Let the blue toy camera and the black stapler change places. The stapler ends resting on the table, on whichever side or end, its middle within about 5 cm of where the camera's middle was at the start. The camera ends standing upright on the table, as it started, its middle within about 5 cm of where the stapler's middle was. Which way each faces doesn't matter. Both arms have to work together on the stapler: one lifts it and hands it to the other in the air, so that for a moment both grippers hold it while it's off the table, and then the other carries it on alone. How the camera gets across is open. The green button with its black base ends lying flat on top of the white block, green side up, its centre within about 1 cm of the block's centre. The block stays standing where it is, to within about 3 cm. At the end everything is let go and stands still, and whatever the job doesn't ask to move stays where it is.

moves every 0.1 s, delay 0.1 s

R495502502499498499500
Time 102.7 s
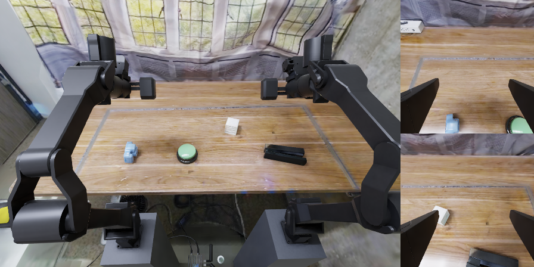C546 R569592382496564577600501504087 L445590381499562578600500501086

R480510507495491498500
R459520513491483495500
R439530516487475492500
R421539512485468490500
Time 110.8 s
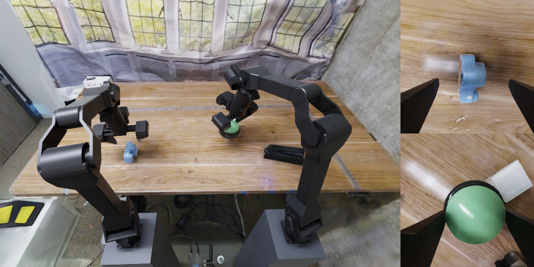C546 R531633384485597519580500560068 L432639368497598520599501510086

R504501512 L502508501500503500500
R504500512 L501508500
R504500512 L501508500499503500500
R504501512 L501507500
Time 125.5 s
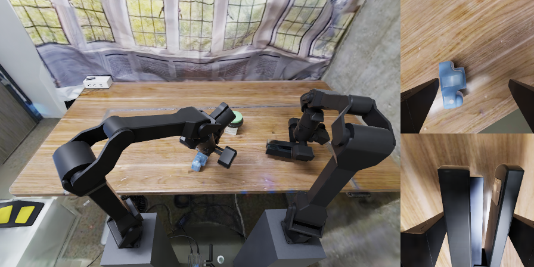C546 R591649362499600500477500403060 L512637350520590538582506443086

L524485474515517483500
L520486474513516484500
L516487476511514487500
L511490482509511490500
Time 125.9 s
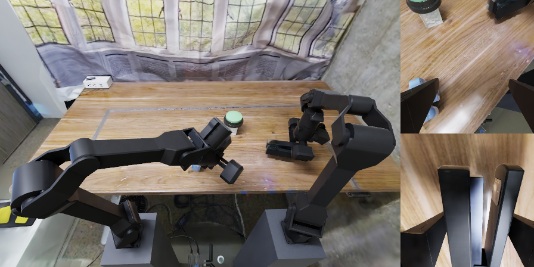C546 R591649362499600500477500403060 L521631340549575545568501426086

L506494488506506493500
L501497495502502497500
hold
hold
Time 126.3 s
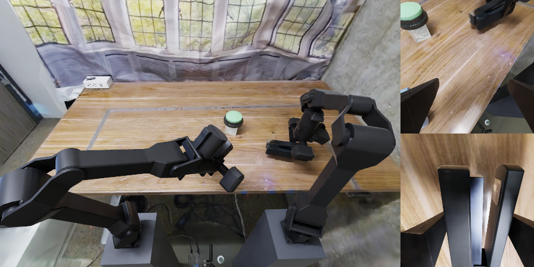C546 R591649362499600500477500403061 L523629336558567546561501421086

hold
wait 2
R495498501500497500500
R479494503500489500500
R459488505500479500500
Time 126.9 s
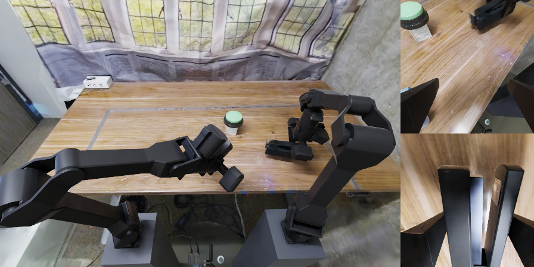C546 R588648362499600500483500401061 L523628336558567546561501421086

R443483504500470500500
R433481498500465500500
R429479490500462500500
R433479483500463500500
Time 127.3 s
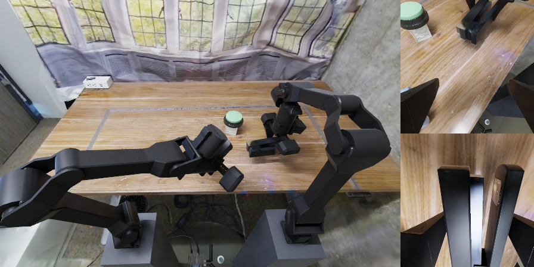C546 R563641361499600499529500404061 L523628336558567546561501421086

R442481479501467500500
R456485481501474500500
R474491487500484500500
R490496494500494500500
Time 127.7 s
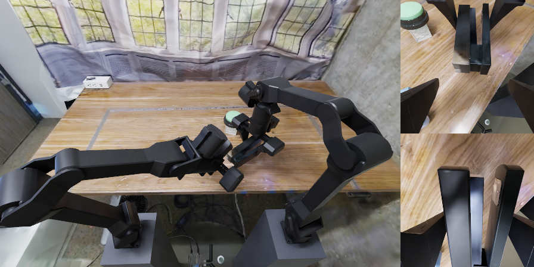C546 R545635354499600499562500422061 L523628336558567546561501421086

R498499499
hold
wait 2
L508502506
L525509518
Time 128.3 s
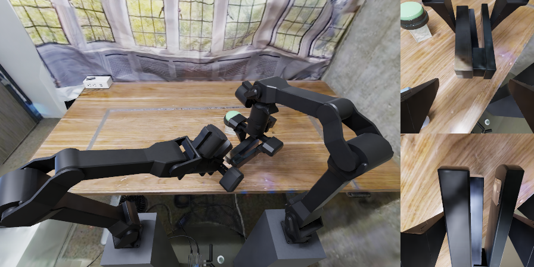C546 R545634354499600499563500422061 L523629336558567546562501421086

L537515528
L532516525501499500500
L516509512
L504503503
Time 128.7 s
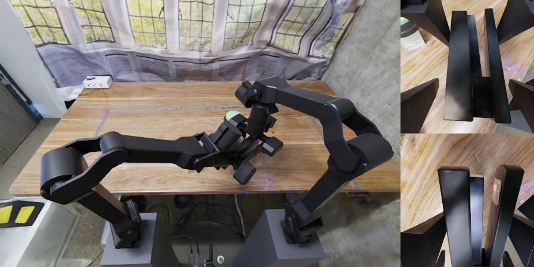C546 R545634354499600500563500422061 L534634344558567546562500422086

hold
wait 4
L500500500500500500495
L500500500500500500495
L500500500500500500492
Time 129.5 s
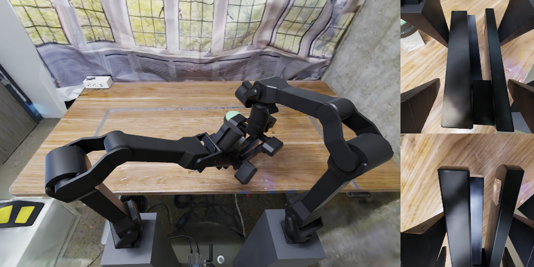C546 R545634354499600500563500422061 L535634345558567546562501422078

L500500500500500500492
L500500500500500500495
L500500500500500500492
L500500500500500500492
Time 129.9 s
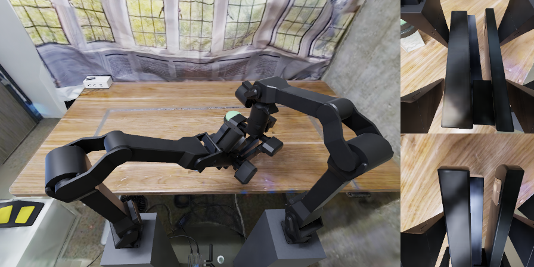C546 R545634354499600500563500422061 L535634345558567546562501422065

L500500500500500500492
L500500500500500500492
L500500500500500500492
L500500499500500500492
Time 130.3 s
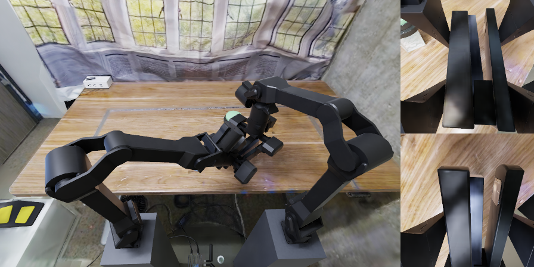C546 R545634354499600500563500422061 L535634345558567547562501422057

L500500499500500500495
L500499500500500499495
L500500500500500500506
hold
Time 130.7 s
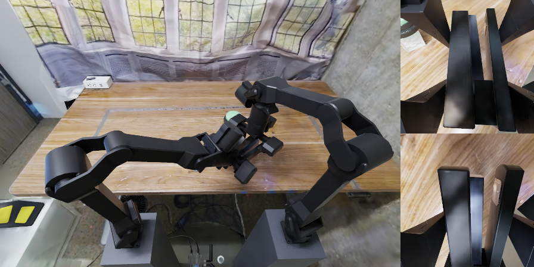C546 R545634354499600500563500422061 L535634345558567547562501422056

hold
hold
hold
hold
R500500500500500500526
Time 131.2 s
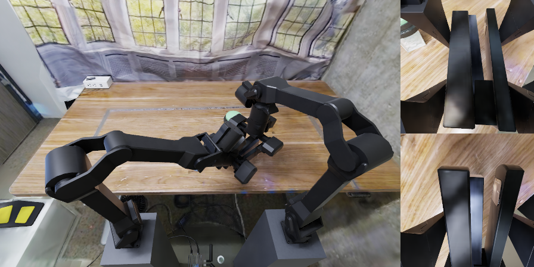C546 R545634354499600500563500422061 L535634345557567547562501422056

R500500500500500500526
R500500500500500500516
hold
hold
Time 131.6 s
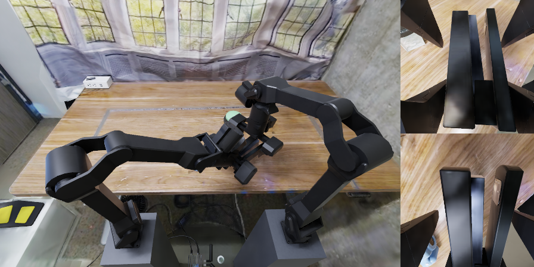C546 R545634354499600500563500422087 L535635345557568546562501422056

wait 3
R500496500
R500491500
R500488500
R500488500
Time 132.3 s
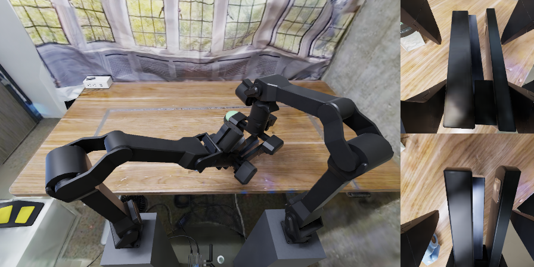C546 R545632354499600500563500422086 L535635345557568546562501422056

R500488500
R500488500
R500488500
R500488500
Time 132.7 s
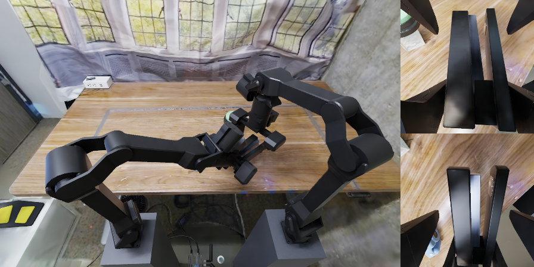C546 R545627354499600500563501422086 L535635345557568546562501422056

R500489500
R500489499
R500493499
R500497500
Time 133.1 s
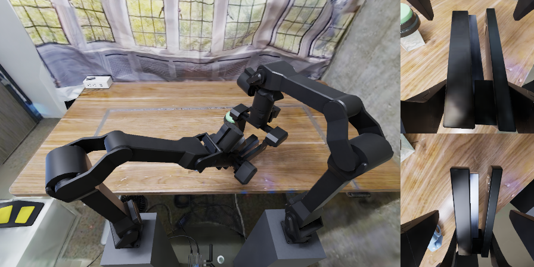C546 R545623354499600500563501422086 L535635345557568546562501422056

hold
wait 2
L497500502
L488501510500496500500
L473502521500492500500
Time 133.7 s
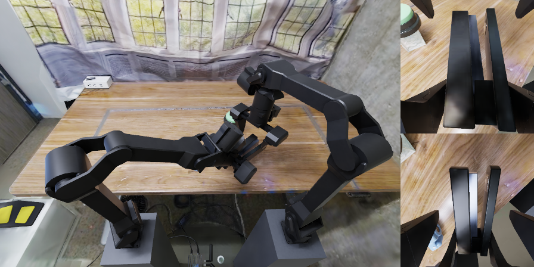C546 R545623354499600500563501422086 L533635346557567547563501422056

L459505529499488500500
L447505534499484500500
L437506534500482500500
L427508532500480500500
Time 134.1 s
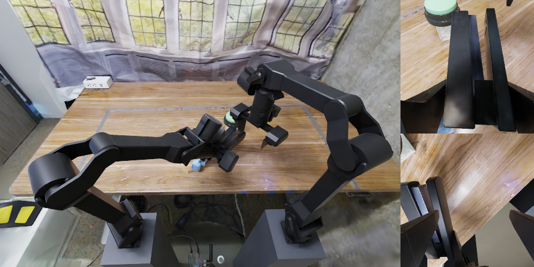C546 R545623354499600500563501422086 L513636359546568558578500437056

L419510527500478500500
L416511519500477500500
L415513511500476500500
L417515503500476500500
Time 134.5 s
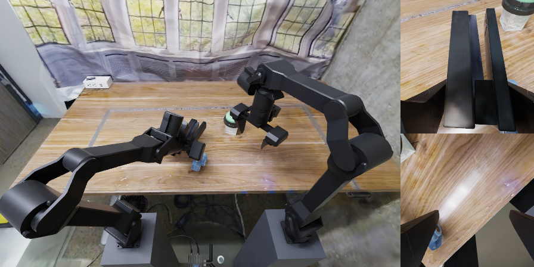C546 R545623354499600500563501422086 L484639368528568568592501461056

L421515495500476500500
L427515488500477500500
L435515483500479500500
L444515481500481500500
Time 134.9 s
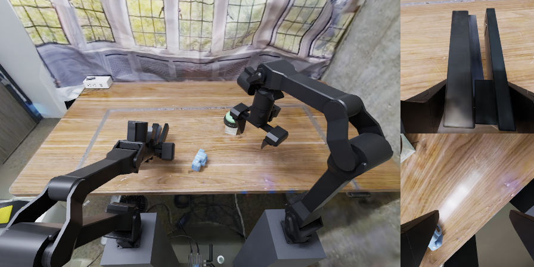C546 R545623354499600500563501422086 L450646365502567574600500497056

L454513480500483500500
L465512482499486500500
L475509486500490500500
L486505491500494500500
